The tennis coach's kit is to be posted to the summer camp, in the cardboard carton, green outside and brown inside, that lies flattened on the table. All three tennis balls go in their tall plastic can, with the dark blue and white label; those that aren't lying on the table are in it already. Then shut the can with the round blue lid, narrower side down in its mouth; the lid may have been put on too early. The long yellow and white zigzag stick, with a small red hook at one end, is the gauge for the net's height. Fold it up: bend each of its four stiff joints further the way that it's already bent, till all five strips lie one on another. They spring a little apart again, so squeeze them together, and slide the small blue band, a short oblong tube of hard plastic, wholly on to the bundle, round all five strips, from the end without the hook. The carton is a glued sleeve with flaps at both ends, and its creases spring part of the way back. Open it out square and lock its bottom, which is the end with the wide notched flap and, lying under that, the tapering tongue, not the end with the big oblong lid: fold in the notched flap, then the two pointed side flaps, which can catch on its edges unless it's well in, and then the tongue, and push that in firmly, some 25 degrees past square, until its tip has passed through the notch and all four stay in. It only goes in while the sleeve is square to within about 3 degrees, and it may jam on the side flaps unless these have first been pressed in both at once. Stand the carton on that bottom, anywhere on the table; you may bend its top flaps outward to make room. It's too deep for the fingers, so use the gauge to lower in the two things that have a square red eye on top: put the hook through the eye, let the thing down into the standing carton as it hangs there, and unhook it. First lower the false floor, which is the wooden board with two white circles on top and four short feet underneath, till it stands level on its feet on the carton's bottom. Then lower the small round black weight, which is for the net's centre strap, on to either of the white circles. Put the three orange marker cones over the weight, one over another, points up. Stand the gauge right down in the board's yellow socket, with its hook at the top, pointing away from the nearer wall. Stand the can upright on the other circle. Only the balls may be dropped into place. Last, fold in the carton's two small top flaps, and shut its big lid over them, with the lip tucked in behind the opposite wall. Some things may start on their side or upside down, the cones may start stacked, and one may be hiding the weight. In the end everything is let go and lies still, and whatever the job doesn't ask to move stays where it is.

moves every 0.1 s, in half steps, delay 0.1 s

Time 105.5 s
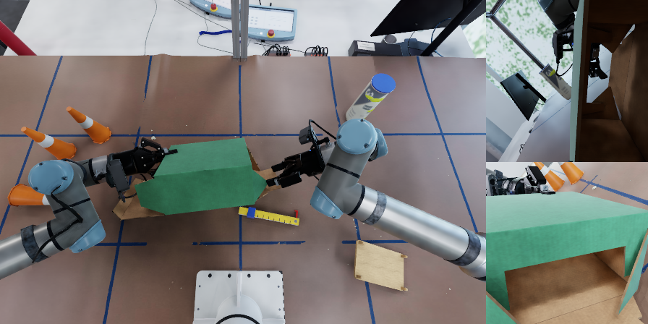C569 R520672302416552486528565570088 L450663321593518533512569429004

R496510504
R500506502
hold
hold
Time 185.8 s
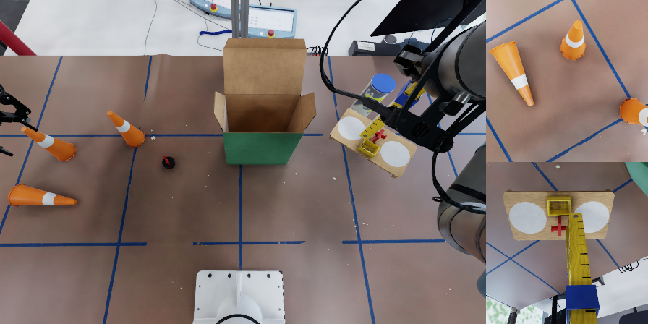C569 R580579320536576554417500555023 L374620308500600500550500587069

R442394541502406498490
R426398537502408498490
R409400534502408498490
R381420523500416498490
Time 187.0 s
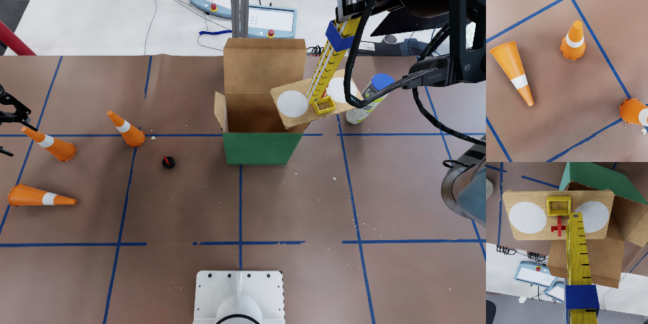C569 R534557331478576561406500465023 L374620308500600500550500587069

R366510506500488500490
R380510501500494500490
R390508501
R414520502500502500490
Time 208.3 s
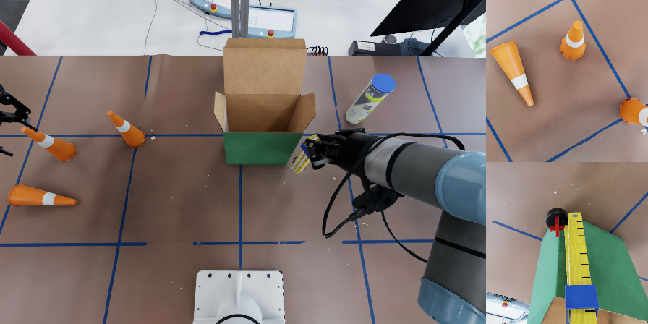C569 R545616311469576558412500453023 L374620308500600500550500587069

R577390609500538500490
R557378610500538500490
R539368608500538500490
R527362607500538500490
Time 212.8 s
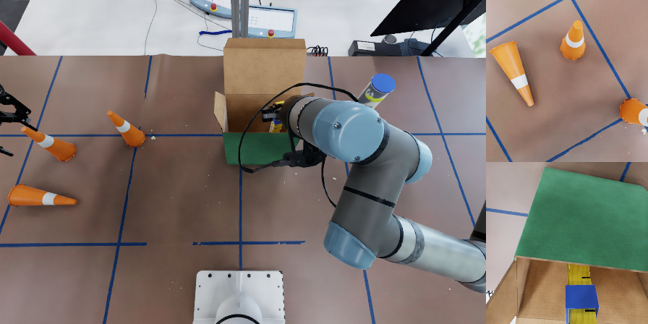C569 R525625335487575564402500480023 L374620308500600500550500587069

R500566500
R500552500
R500546500
R500542502
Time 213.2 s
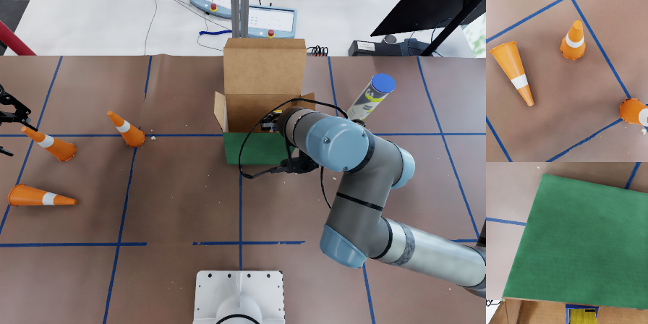C569 R525634335487575564402500480023 L374620308500600500550500587069

R500540502
R500530502
R500522500
R500514500
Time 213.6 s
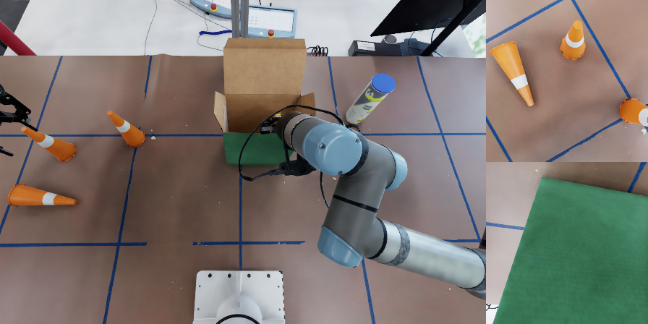C569 R525639335487575564402500480023 L374620308500600500550500587069

R500508500
R494504500
R486504499
R480502497
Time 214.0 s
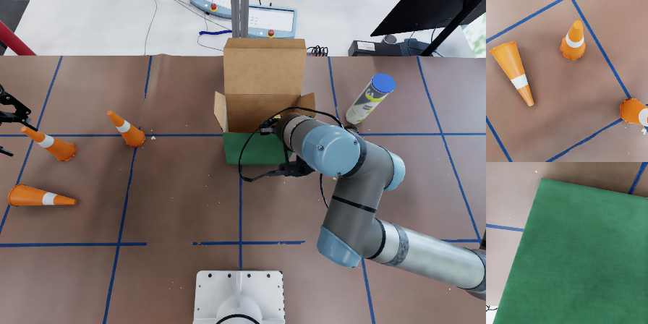C569 R525639335487575564402500480023 L374620308500600500550500587069

R474502495
R472500495
R472500495
R478500495
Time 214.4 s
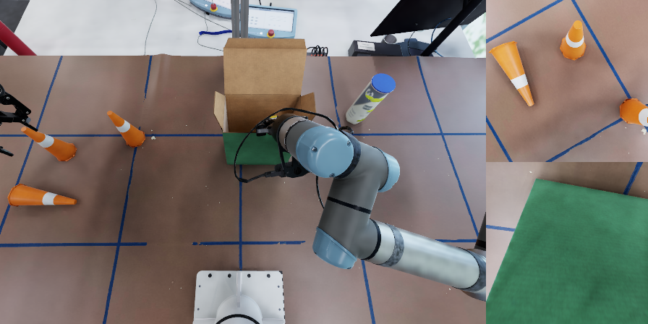C569 R522640335487575564402500480023 L374620308500600500550500587069

R486500497
R492500498
R496500500
R498482500
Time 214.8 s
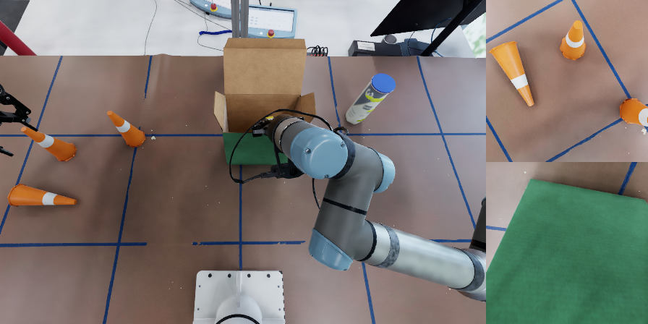C569 R520640334487575564402500480023 L374620308500600500550500587069

R498462500
R498442500
R498428502
R500412502
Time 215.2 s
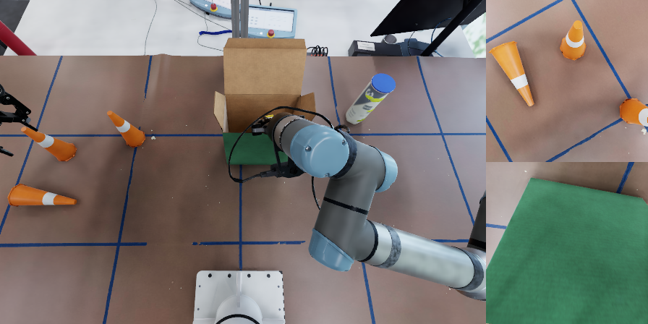C569 R520636334487576564402500480023 L374620308500600500550500587069

R502400502
R506370502
R508346504
R510322504
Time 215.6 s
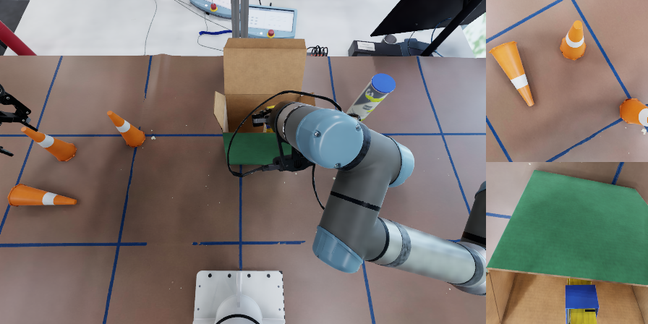C569 R520625334487576564402500480023 L374620308500600500550500587069

R512308503
R512306503
R514308503
R512334501
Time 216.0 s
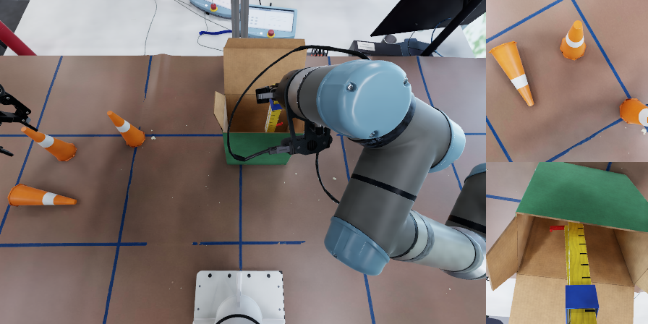C569 R521603335487576564402500480023 L374620308500600500550500587069

R512358501
R508402500
R506438500
R504464500
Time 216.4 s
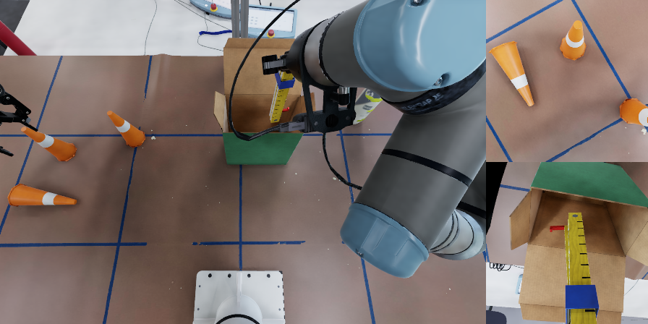C569 R522586335487576564402500480023 L374620308500600500550500587069

R502482500
R502490500
R502494500
R502496500
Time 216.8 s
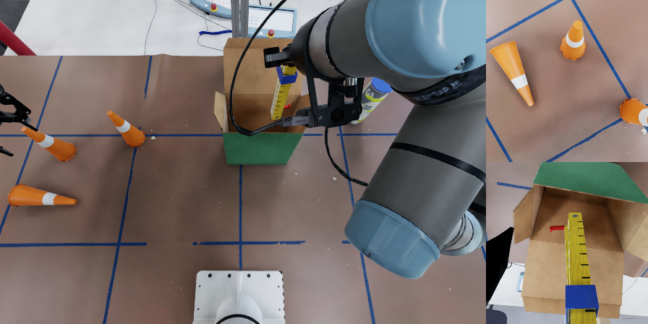C569 R523583335487576564402500480023 L374620308500600500550500587069

R500496500
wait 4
R500472500500502504490 L522500511510492498484
R500446498500502510490 L547500522520486495484
R497426468496510542490 L591498528531474487484
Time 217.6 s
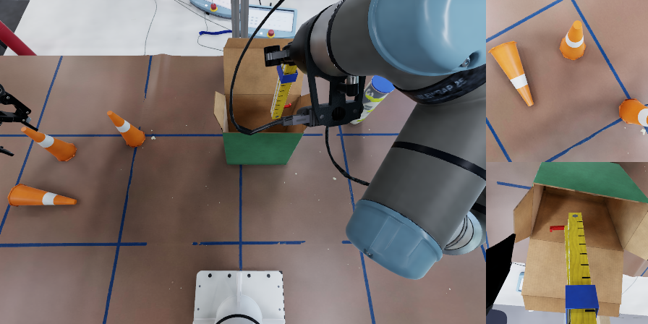C569 R523581335487575564402499481023 L375620308501600501549499587069

R493414436493518572490 L629494528541464476490
R490432406484524603490 L671484513542454460500
R491452384475528621490 L702474495542448444500
R491476376465526628490 L719458469533448429500
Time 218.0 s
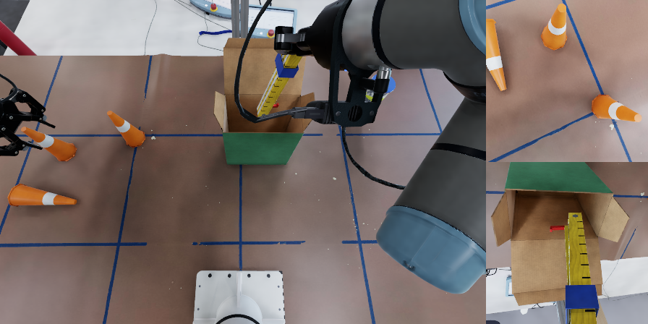C569 R522572328468570564406468489023 L392619312509598520533478592053

R491492374460522630490 L728444446527448419500
R491502376451516624490 L725428422512450409500
R491508380447512620490 L718414405502454404500
R493514382441506615490 L705396389490458398500
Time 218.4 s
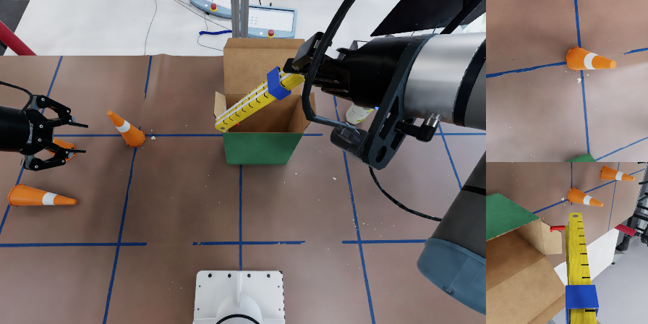C569 R520571313439555557436423506023 L419613306535587535502462593053

R495518382437502609490 L693382380479460395500
R495522378430496605490 L679366374467464391500
R495526374426492601490 L667354371457466390500
R497526380432488587490 L649338370447470388500
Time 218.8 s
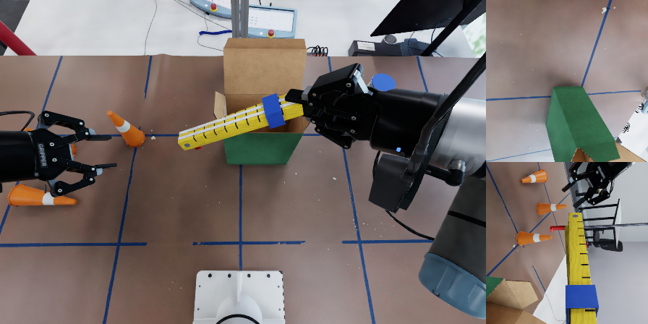C569 R519572301421538547471408526023 L440601293560571537476473593053

R497526388439488575490 L635328372437474387500
R500520418458490550490 L613324381433480391500
R502516446473494531490 L596326394429484395500
R501510470485496517490 L579354419438490413500
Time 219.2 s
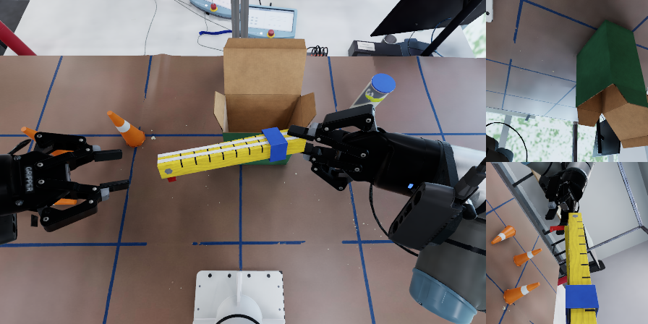C569 R518575288409521536499412548023 L457581278584545531460510591053

R501508486492498508490 L567380439447494428500
R500506494 L563422467464496452500
R500504498 L562456487477498469500
R500504498 L548480498487500485500
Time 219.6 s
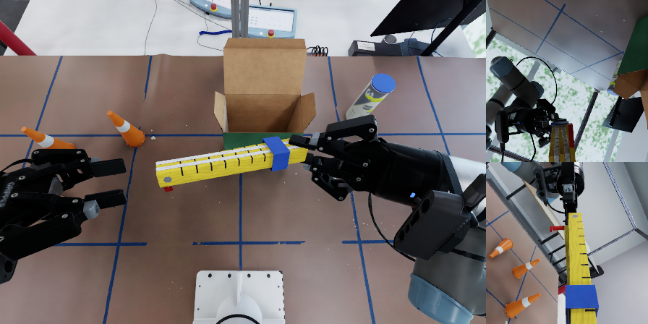C569 R518575285408517534503414552023 L466566270594523527466542584053

R500504498 L532494503494500492500
R500504498 L520500501
R500504500 L510500502
L506502500
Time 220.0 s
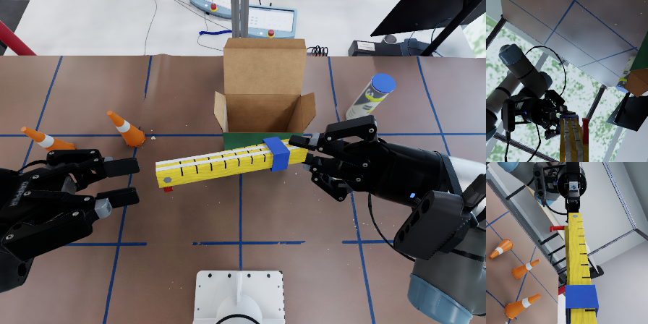C569 R518575285407517534503415552023 L470564270595519526468547582053

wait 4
L514504509500502500500
L529508517500504500500
L541510520
L547510522
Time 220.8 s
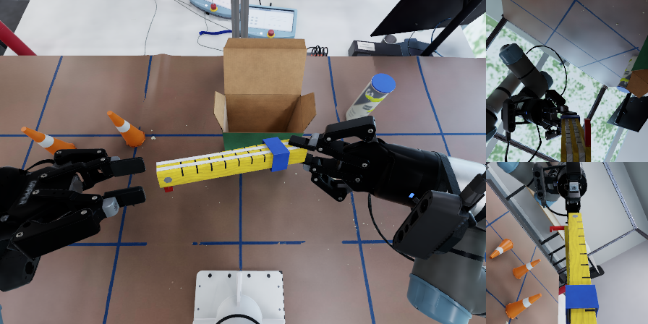C569 R518576285408517534503415552023 L472565271595519526468547582053

L545510518
L541508514
L528504509
L518502505
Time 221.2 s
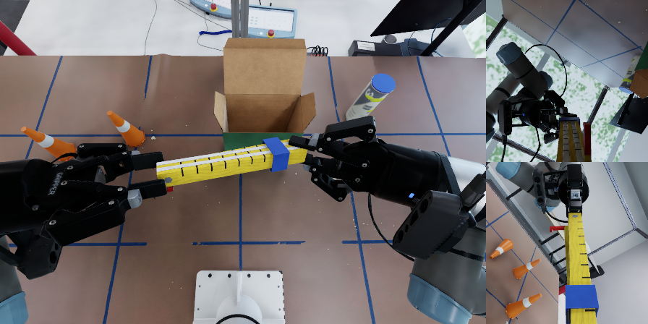C569 R518576285407517534503415552023 L478566273595519525469547583053

L510502504
L506500502
L504500502500500500460
L502500500500500500460
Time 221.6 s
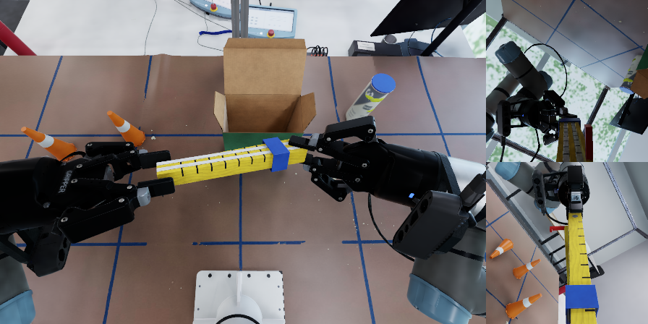C569 R518576285407517534503415552023 L479566274595519525469547583053

L502500500500500500460
hold
L500500500500500500461
L500500500500500500468
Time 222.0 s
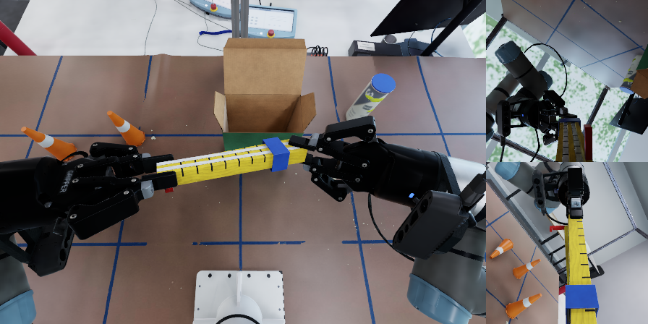C569 R518576285408517534503415552023 L480566274595519525469547583033

L500500500500500500468
L500500500500500500468
R500500498500500500518
R500500498500500500518
